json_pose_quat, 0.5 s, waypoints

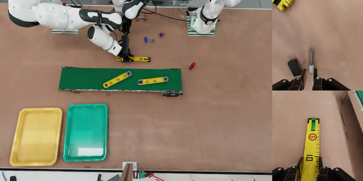R 284 -8 16, 1 64 -77, 100 -1 0, 34. L 77 -43 28, 8 12 -99, -85 52 0, 19. Camera 865 19 1036, -32 1 -95, -1 100 1
{"right": {"position": [0.284, -0.008, 0.016], "rotation": [0.239, -0.668, -0.661, -0.244], "gripper": 0.034}, "left": {"position": [0.077, -0.043, 0.028], "rotation": [0.064, -0.486, 0.871, 0.036], "gripper": 0.019}}

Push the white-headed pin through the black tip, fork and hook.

{"right": {"position": [0.286, -0.008, 0.008], "rotation": [0.239, -0.670, -0.660, -0.243], "gripper": 0.000}, "left": {"position": [0.077, -0.041, 0.020], "rotation": [0.066, -0.486, 0.871, 0.038]}}
